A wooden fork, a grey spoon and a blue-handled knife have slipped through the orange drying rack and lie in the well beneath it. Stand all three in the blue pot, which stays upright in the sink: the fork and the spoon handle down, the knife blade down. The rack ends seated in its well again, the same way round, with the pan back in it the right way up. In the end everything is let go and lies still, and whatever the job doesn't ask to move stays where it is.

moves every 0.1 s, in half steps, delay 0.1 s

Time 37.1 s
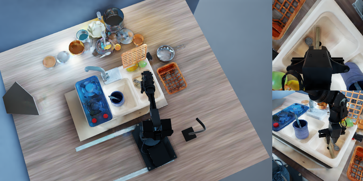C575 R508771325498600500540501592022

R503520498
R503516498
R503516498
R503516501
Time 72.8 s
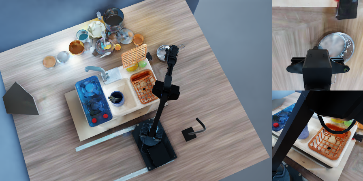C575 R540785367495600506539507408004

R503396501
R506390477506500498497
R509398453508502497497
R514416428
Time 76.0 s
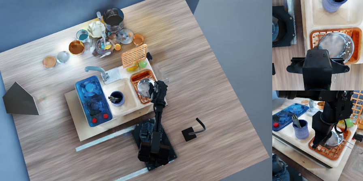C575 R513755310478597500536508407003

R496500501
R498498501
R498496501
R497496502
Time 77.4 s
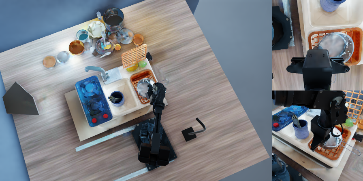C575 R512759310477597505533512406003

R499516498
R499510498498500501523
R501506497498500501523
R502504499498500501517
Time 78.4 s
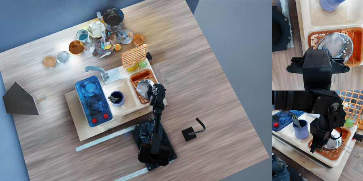C575 R512759308476597502531509406025

R524406500503500498530
R523408499506498498530
R513446498503498498518
R506480501
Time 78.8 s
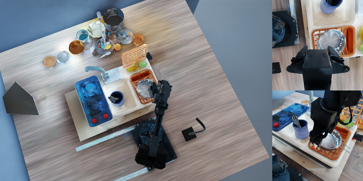C575 R516744309475597503531511406055

R502496499
R502496499
R502494499
R502496499
R502496499
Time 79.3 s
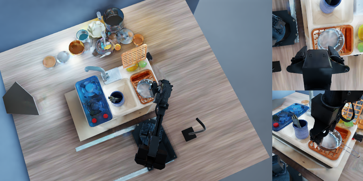C575 R516743309475597503531511406055

hold
hold
hold
hold
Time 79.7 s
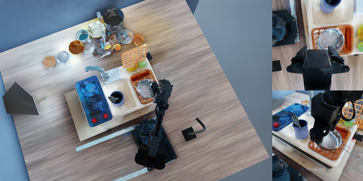C575 R516743309476597503532511406055

hold
hold
hold
hold
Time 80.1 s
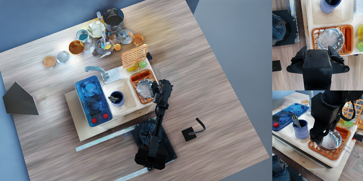C575 R516743309476597503532511406055

hold
hold
hold
hold
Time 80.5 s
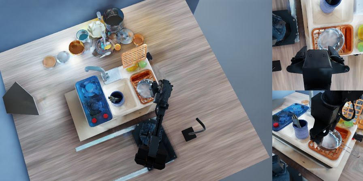C575 R516743309476597503532511406055

hold
hold
hold
hold
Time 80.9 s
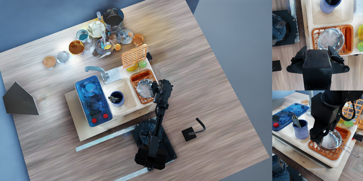C575 R516743309476597503532511406055

done
